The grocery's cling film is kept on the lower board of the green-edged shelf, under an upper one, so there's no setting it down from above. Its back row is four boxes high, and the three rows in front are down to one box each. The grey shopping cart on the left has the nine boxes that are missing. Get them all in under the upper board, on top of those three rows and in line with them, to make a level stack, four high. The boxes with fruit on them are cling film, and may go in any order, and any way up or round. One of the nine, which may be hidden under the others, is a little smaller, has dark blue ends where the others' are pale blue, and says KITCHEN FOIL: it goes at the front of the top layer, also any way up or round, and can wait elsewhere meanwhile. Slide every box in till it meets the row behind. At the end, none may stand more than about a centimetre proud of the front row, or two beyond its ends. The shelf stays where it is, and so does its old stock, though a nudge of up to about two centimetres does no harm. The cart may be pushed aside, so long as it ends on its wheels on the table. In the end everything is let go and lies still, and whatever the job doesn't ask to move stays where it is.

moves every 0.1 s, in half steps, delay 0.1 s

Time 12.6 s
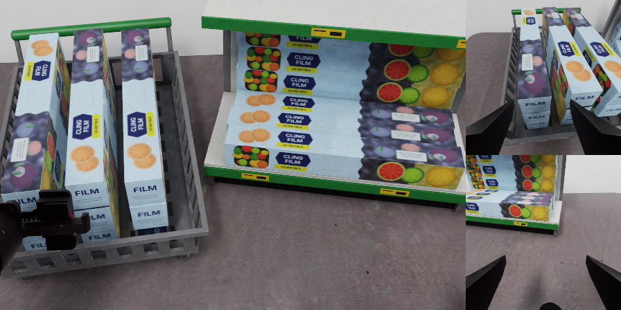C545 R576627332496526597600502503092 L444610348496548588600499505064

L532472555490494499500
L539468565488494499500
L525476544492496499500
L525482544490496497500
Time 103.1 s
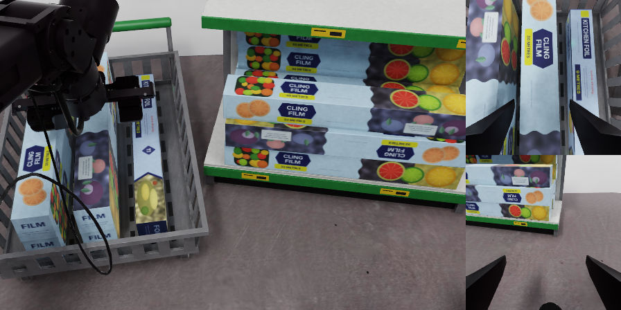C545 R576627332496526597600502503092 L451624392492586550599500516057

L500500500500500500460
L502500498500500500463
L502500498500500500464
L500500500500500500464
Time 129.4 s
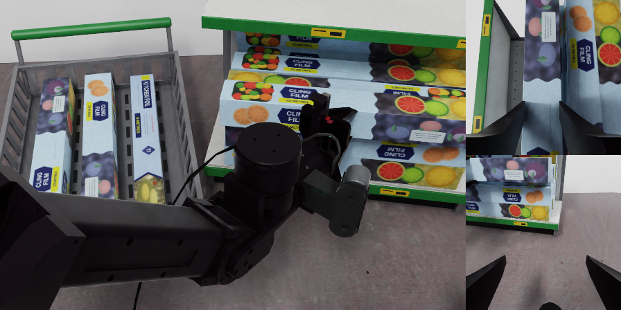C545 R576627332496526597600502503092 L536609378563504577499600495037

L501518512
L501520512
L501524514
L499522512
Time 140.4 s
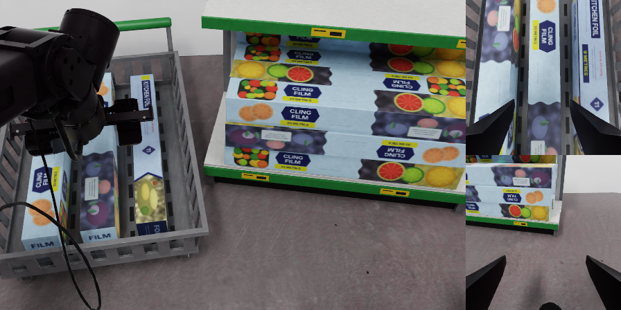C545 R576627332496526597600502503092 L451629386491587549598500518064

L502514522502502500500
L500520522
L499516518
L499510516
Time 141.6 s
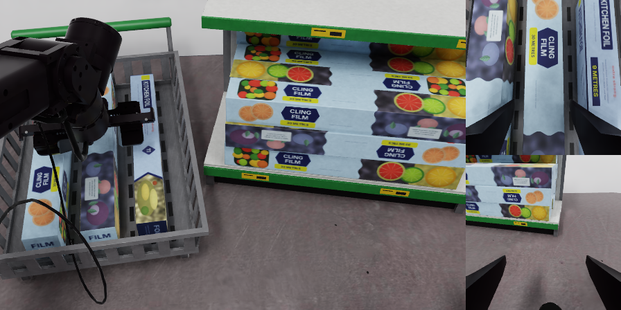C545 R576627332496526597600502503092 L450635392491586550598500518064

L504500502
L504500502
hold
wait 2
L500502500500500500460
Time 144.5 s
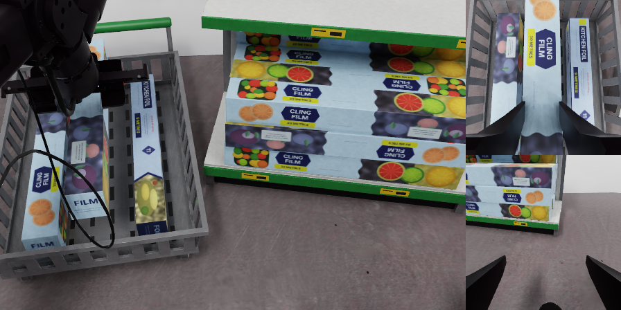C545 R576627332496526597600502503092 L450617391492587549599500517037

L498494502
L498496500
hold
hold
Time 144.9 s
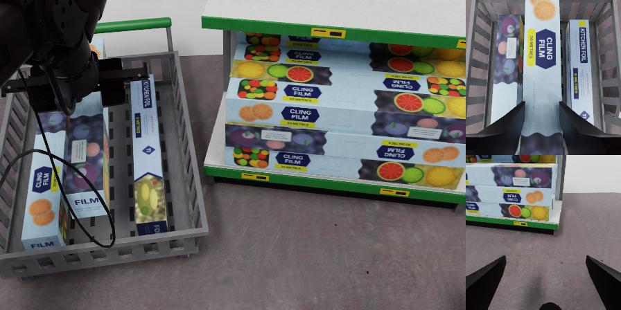C545 R576627332496526597600502503092 L450617391491586549599500517037

L508488481506510506490
L515480459511518513490
L524468450515526515490
L526464454517528515490
L524470450519532517490
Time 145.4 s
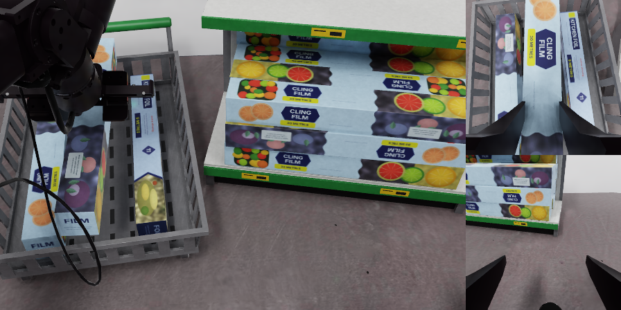C545 R576627332496526597600502503092 L453613383491583555600506507037

L526474444518534521490
L533472442520536522490
L536472445520536522490
L534476446520536522490
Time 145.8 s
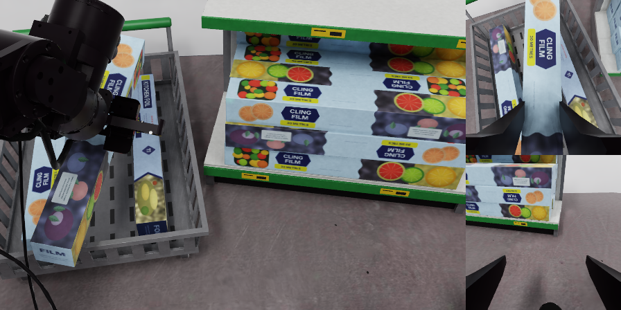C545 R576627332496526597600502503092 L458609371494576565597519487037

L536480449522536522490
L540480455523536520490
L545478459523534520490
L549478466523534520490
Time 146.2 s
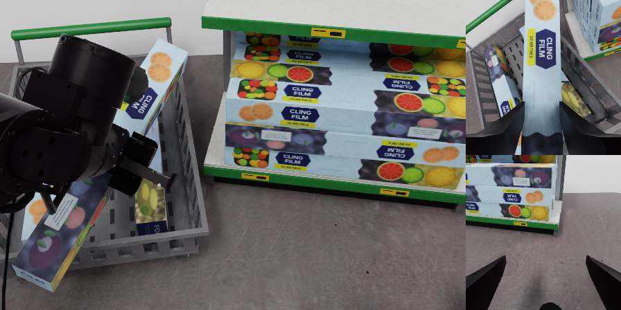C545 R576627332496526597600502503092 L465606361501567574589533468037

L549480468523534520490
L552480476523534520490
L557476484525534520490
L563476491525536520490
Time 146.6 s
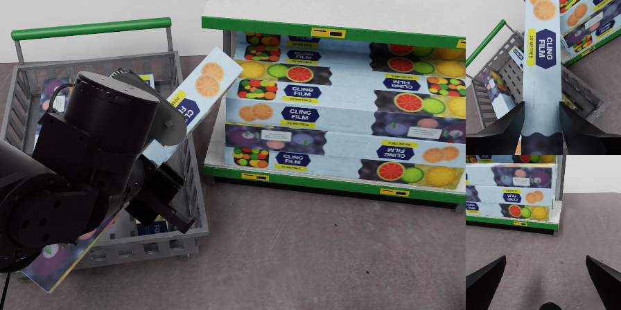C545 R576627332496526597600502503092 L475604355510559580575549455037

L567476495525536520490
L568476499523536520490
L572478504523536518490
L576480508523536520490
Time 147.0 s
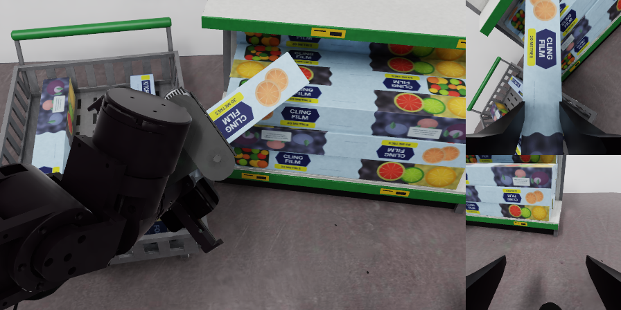C545 R576627332496526597600502503092 L488600354522549584554566447037

L581476510523536518490
L585474513523536518490
L585472515523538516490
L557480510517526509490
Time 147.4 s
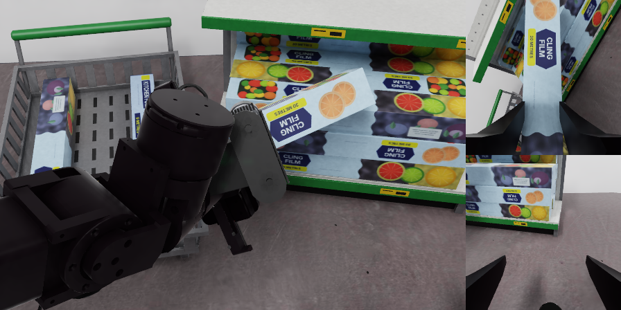C545 R576627332496526597600502503092 L503598356535543584533578447037

L557480512515526509490
L569480519519528514490
L561482513515526509490
L561484513515526509490
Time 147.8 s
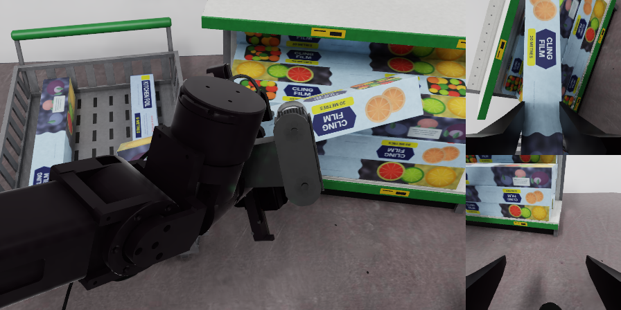C545 R576627332496526597600502503092 L513597359544539581519584449037

L569482521517528511490
L561484519515524509490
L561490521513526509490
L568488531515528511490
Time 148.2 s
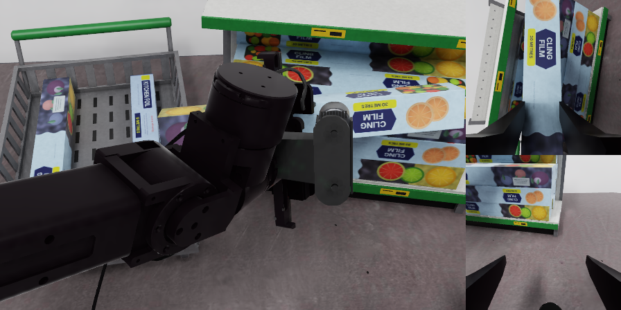C545 R576627332496526597600502503092 L522595362550536578508588454037

L566492529513526511490
L549504542511520509490
L538510557508516507490
L533514567506514504490
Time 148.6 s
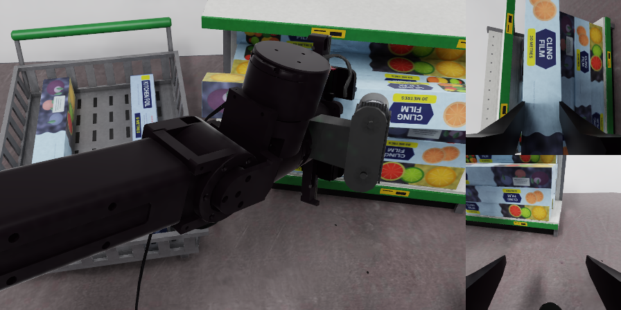C545 R576627332496526597600502503092 L533596371559534573495592461037

L523514560504510502490
L518514548502508500490
L514508531
L512506525
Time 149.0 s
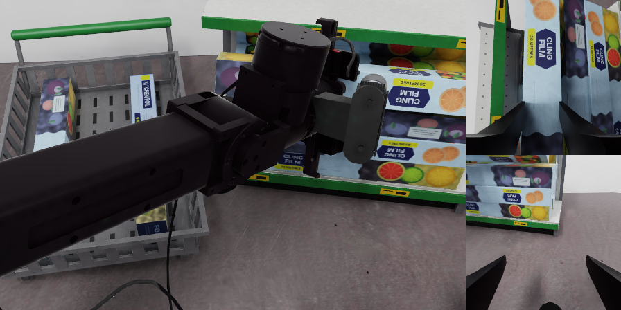C545 R576627332496526597600502503092 L535599382559535573493592462037

L510504525
L510504523
L509506519
L507504519
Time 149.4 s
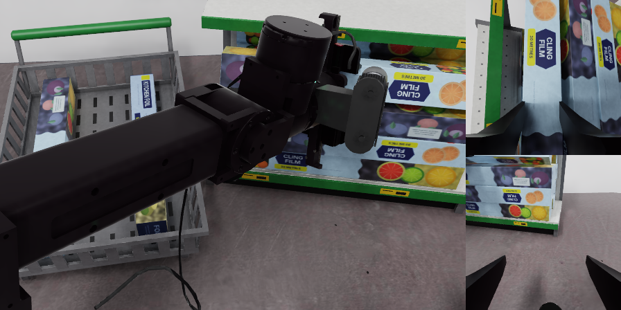C545 R576627332496526597600502503092 L537599385560534572493592462037

L507504513
L507508509
L507510509
L507512511
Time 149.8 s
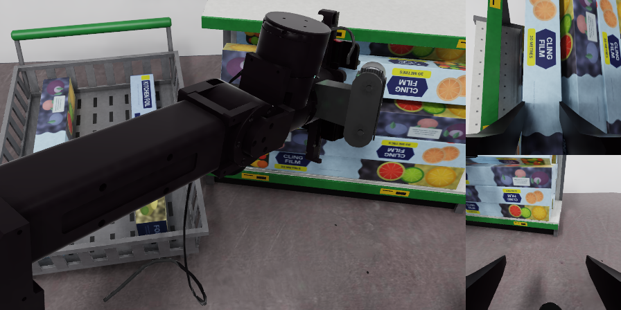C545 R576627332496526597600502503092 L537600388560534572493592462037

L505510508
L504508504
L504506502
L504508502
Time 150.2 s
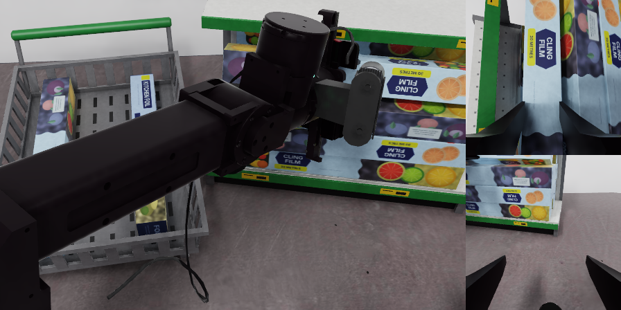C545 R576627332496526597600502503092 L537600389561534572493592462037

L504506502
L502504500
L502504498
L502504498
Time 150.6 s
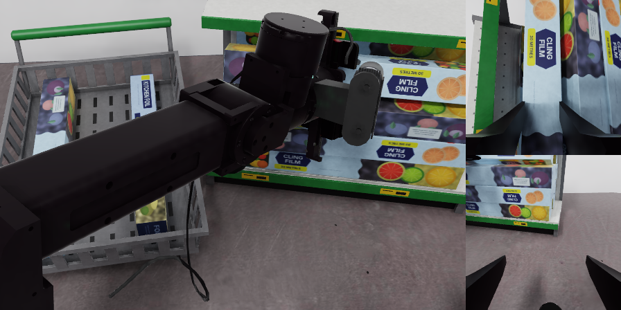C545 R576627332496526597600502503092 L538601389561533572494592462037

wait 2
L500500498500500500514
L500498500500500500514
L500498500500500500512
L498498498
L499498492
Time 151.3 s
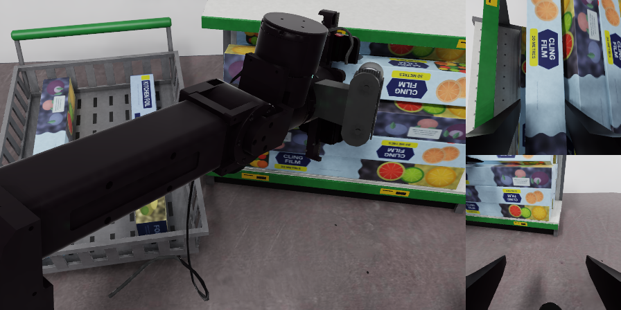C545 R576627332496526597600502503092 L538601389562533572493593463049

L497498486
L493496481
L496490476
L491486463
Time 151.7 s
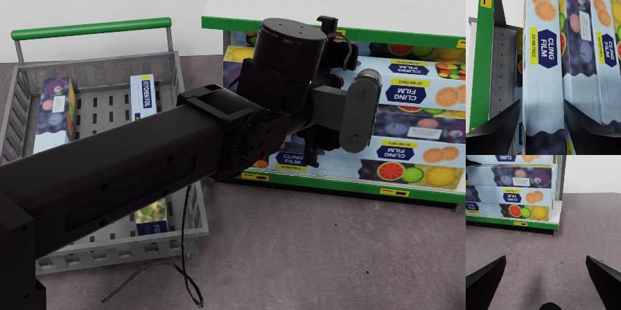C545 R576627332496526597600502503092 L537602387561534571492592462049

L484486453
L459492457494488494500
L439500465489480487500
L447500480491482489500
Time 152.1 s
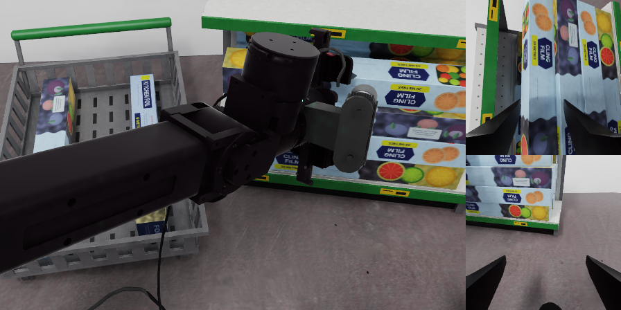C545 R576627332496526597600502503092 L533601379560534572494592461049

L443502490489478485500
L428508494485474483500
L432508497487474485500
L430506499487474483500
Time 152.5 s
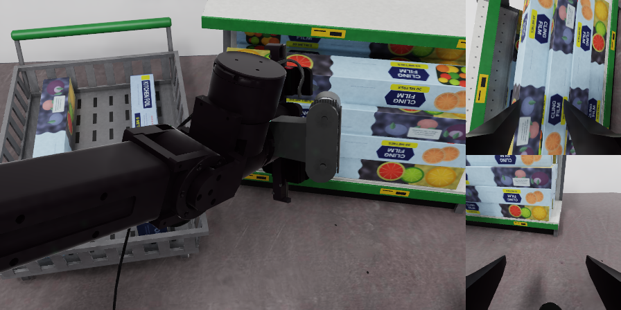C545 R576627332496526597600502503092 L522603376553535577506589455049

L426508498485472481500
L438506497485476483500
L434506501485472483500
L428512500483470481500
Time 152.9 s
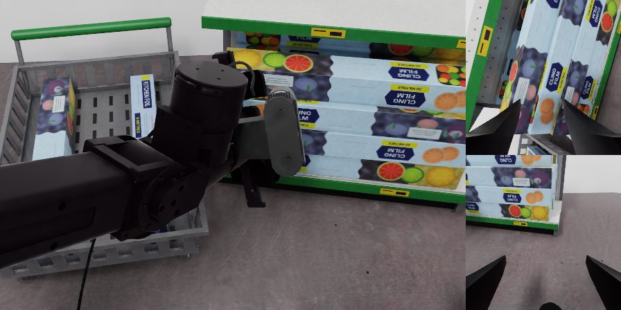C545 R576627332496526597600502503092 L509605376544537582523583449049

L438512499485476485500
L434514501485474485500
L428516498483472483500
L440512499485476485500
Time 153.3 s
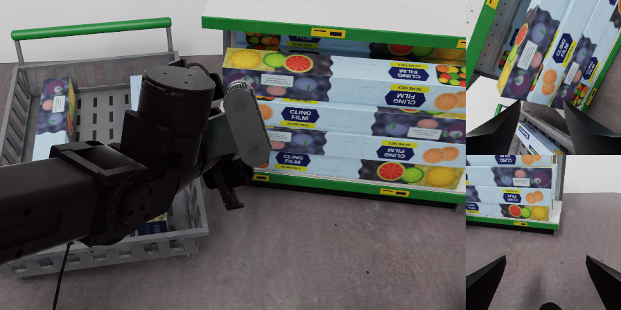C545 R576627332496526597600502503092 L498607376536540584536577447049

L436512501485474483500
L428516498483470481500
L442514498487476485500
L438512501485474485500
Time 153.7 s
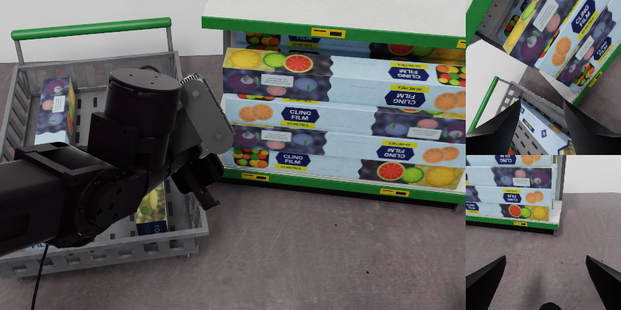C545 R576627332496526597600502503092 L485610377526545585553567448049

L430516501481470483500
L444512498485476487500
L440516497485474485500
L432518497483470481500
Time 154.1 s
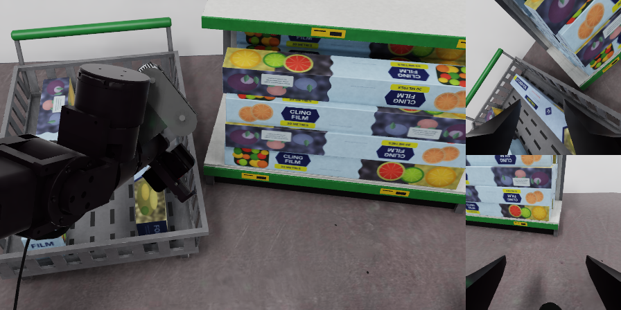C545 R576627332496526597600502503092 L476612378519550585565559451049

L448512496487476485500
L446512496485476485500
L440514497483472483500
L426514498480464478500
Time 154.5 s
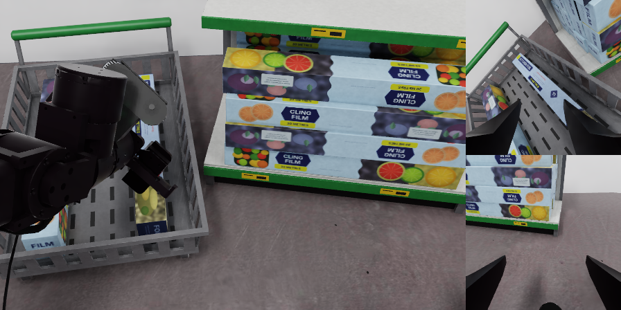C545 R576627332496526597600502503092 L464616378510558581578546458049

L428512500480462478500
L434512499480462478500
L438516497480462478500
L440520495478464478500
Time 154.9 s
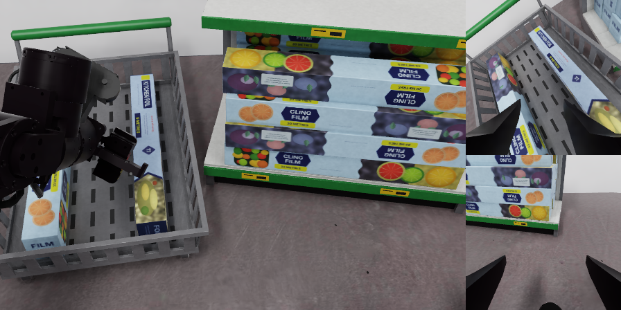C545 R576627332496526597600502503092 L453617378502565576590533470049

L444518496478464476500
L464512495485476485500
L470510494485476485500
L470508496483474485500
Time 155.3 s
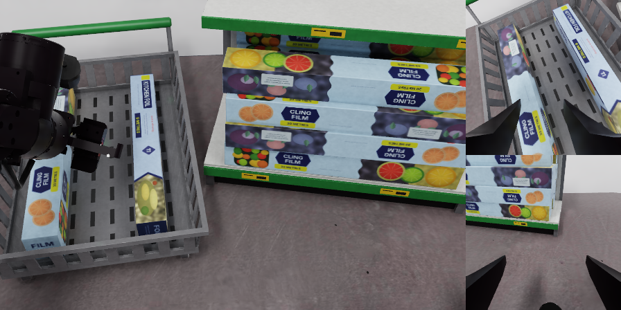C545 R576627332496526597600502503092 L445620379496573568597519485049

L474508494487476487500
L475510492487476489500
L478508494487478487500
L478506494487478487500
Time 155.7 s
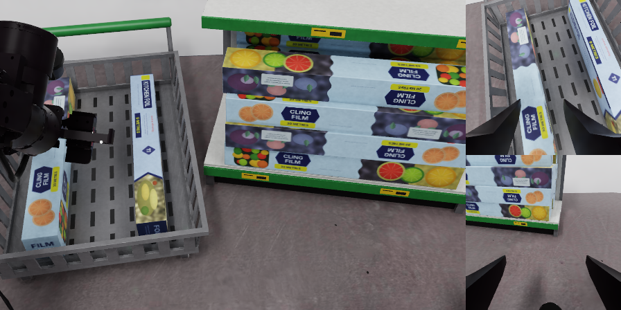C545 R576627332496526597600502503092 L441621379494579561600509498049

L481506492489482491500
L485506493489484491500
L484506495489482491500
L480506494487478489500
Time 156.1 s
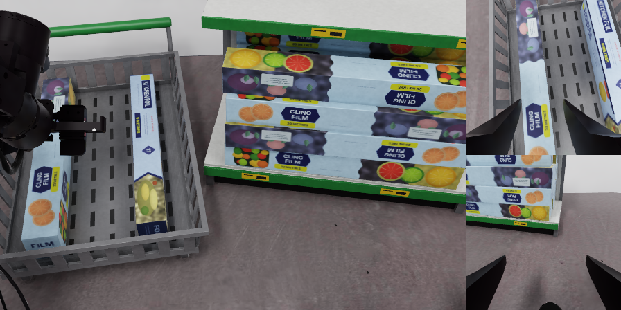C545 R576627332496526597600502503092 L438622379493583556600503508049

L483506493487480491500
L489504491490488495500
L495502492496494498500
L496500494
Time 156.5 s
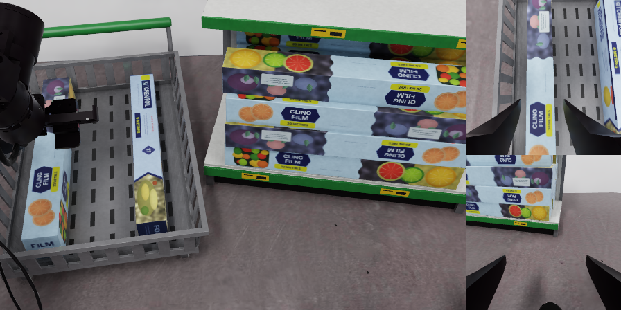C545 R576627332496526597600502503092 L436622379493586551599499515049

L496500494
L494500494
L496500496
L496498496
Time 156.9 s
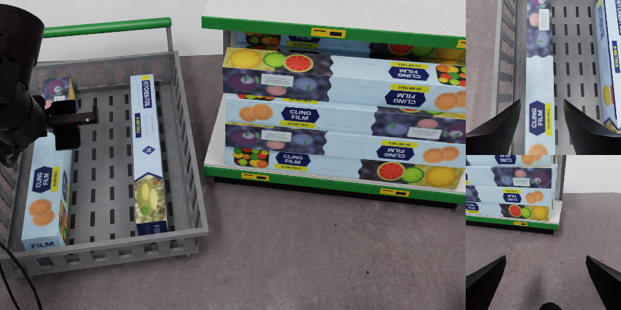C545 R576627332496526597600502503092 L436623379493586551599499516049

L496498496
hold
hold
hold
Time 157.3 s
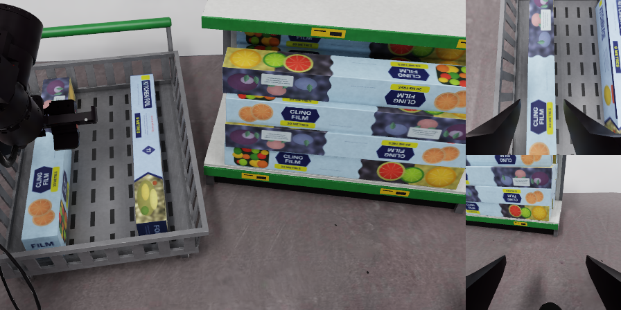C545 R576627332496526597600502503092 L436622378492586551599499516049

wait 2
L496520520500500500514
L493534534500500502514
L493540540500500500509
L498522528
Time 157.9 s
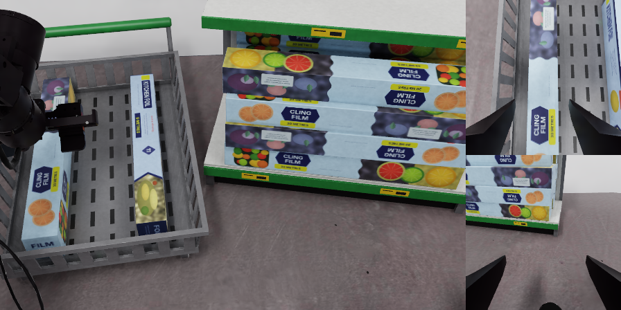C545 R576627332496526597600502503092 L435627381491586549598500517062

L500514526
L502516526
L502522524
L500518522
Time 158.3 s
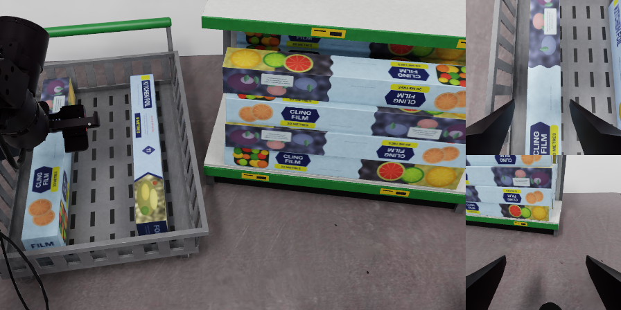C545 R576627332496526597600502503092 L434631385491586550598500518063

L502512520
L503512518
L503512516
L503512518
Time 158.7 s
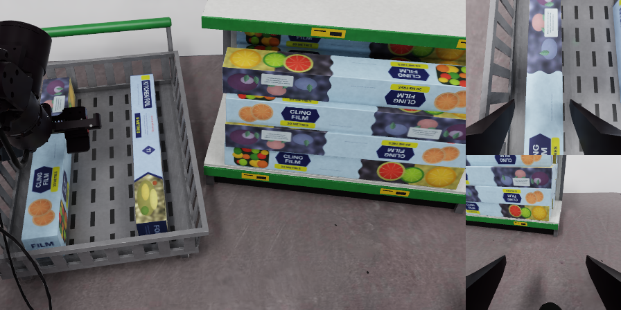C545 R576627332496526597600502503092 L433633387491586550598500518063

L503510516
L503508512
L503504508
L503502508
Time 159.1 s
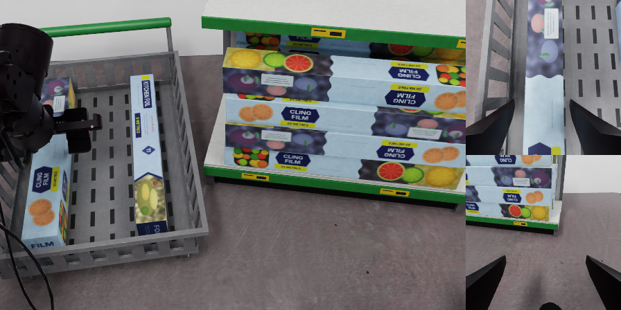C545 R576627332496526597600502503092 L433634388491586550598500518063

L504502506
L506502506
L504502504
hold
